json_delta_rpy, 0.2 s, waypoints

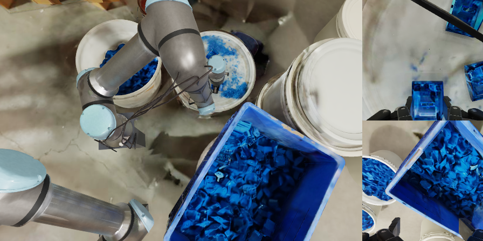R 374 -277 930, 49 1 -87, -3 100 0, 87. L 523 475 327, 18 4 -98, 26 96 9, 47. Camera 283 71 1434, 2 19 -98, 100 -8 0

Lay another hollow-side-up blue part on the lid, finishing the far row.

{"left": {"position": {"x": -3.0, "y": 0.6, "z": -4.1}, "rotation": {"roll": 0.1, "pitch": 0.1, "yaw": 0.0}, "grip": 0.07}}
